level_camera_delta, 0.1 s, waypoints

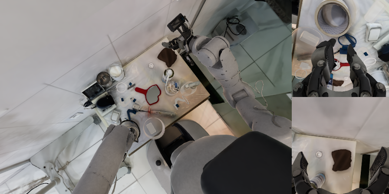R 120 741 383, -55 60 58, 72 0 69, 121. L -101 862 -82, 1 100 0, -92 1 39, 20. Camera 995, 0 99 11, 100 0 0

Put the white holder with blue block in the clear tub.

L452528497500534501501
